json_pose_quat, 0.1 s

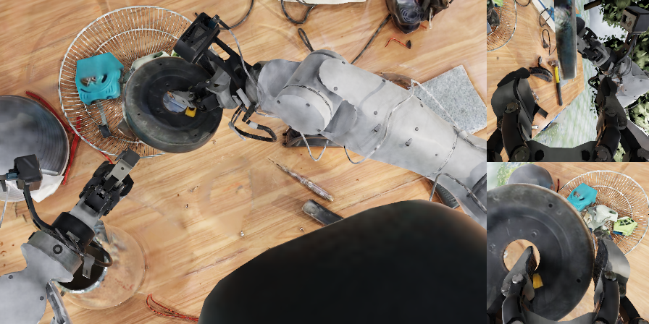R 517 -18 282, 57 60 -56, 57 -78 -26, 70. L 411 121 326, 58 -77 -28, -7 -39 92, 74. Camera 180 26 1110, 21 -9 -97, -39 -92 0
{"right": {"position": [0.517, -0.018, 0.282], "rotation": [0.251, -0.856, -0.217, -0.397], "gripper": 0.070}, "left": {"position": [0.411, 0.121, 0.326], "rotation": [0.536, 0.787, 0.140, 0.273], "gripper": 0.074}}

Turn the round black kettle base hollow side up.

{"right": {"position": [0.517, -0.017, 0.283], "rotation": [0.252, -0.855, -0.217, -0.398], "gripper": 0.029}, "left": {"position": [0.415, 0.115, 0.324], "rotation": [0.545, 0.782, 0.143, 0.265]}}
